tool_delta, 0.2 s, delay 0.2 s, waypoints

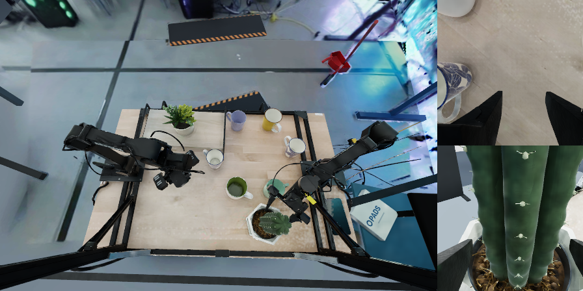R 225 766 33, -66 32 -68, -73 -4 69, 79. L -143 749 197, 28 96 -6, -79 20 -58, 35. Camera 932, 0 91 41, 100 0 0

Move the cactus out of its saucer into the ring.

R502499525500501500497 L500500500499500500501
